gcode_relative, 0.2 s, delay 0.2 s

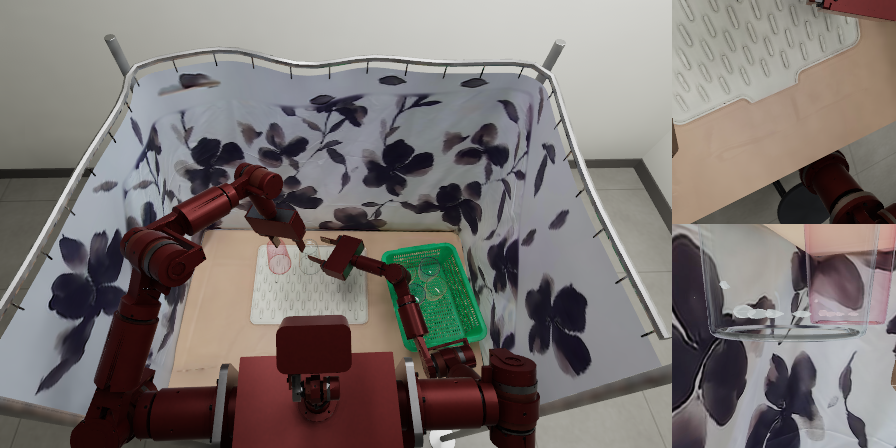R 536 2 154, 49 82 -31, -86 51 0, 74. L 444 81 354, -12 -27 -96, -36 -89 30, 74. Camera -106 -15 1338, 53 -3 -85, -4 -100 2

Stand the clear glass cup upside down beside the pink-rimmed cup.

T1 G91 G1 X0.4 Y0.1 Z1.2 A0.2 B-0.5 C0.1 S74.0
